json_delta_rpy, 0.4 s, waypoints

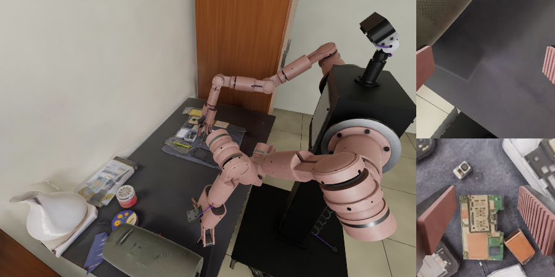R 563 -98 30, 18 26 -95, 82 -57 0, 52. L 335 451 130, 30 3 -95, 62 -77 17, 81. Camera 178 738 759, 30 -72 -63, -92 -38 0

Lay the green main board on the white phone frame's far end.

{"right": {"position": {"x": -1.2, "y": 0.8, "z": -14.2}, "rotation": {"roll": 0.2, "pitch": 0.3, "yaw": 0.2}, "grip": 0.65}, "left": {"position": {"x": 0.2, "y": 0.2, "z": 0.1}}}
